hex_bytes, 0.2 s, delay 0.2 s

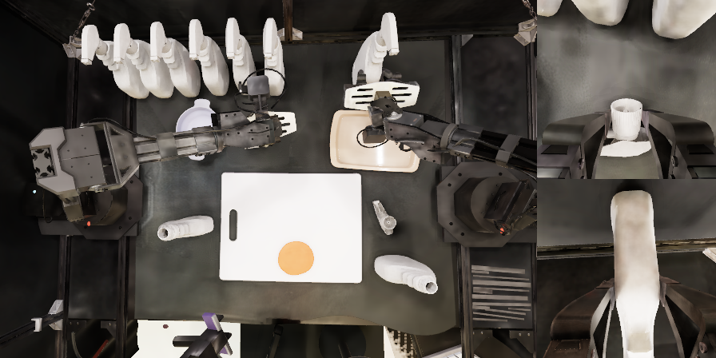R 187 758 294, -2 71 71, -100 -1 -2, 38. L -72 835 187, -10 96 27, 98 6 17, 30. Camera 856, -7 100 7, 100 7 0

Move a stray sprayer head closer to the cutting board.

80B8047FF800800800FFF7FB7F980B800800800FFF
